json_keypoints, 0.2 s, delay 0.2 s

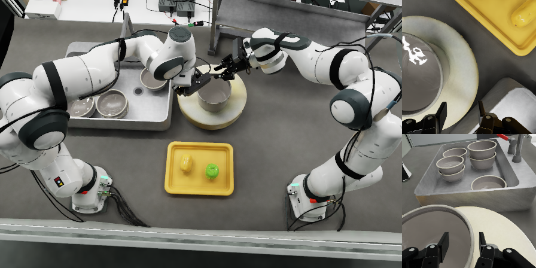R 505 -58 221, -5 81 -58, 100 -1 -10, 46. L 371 70 270, 1 -3 -100, -67 75 -3, 47. Camera -190 7 1220, 35 0 -94, 4 -100 1
{"right": {"points": [510.9, -155.7, 290.3, 471.7, -58.1, 223.8, 537.3, -58.5, 217.3]}, "left": {"points": [369.7, 73.3, 389.5, 349.2, 94.7, 268.5, 393.7, 44.8, 270.6]}}

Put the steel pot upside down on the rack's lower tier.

{"right": {"points": [518.9, -135.8, 264.3, 479.6, -37.6, 198.9, 545.1, -37.4, 192.9]}, "left": {"points": [389.0, 133.0, 356.8, 371.9, 148.7, 234.5, 423.5, 107.2, 240.0]}}
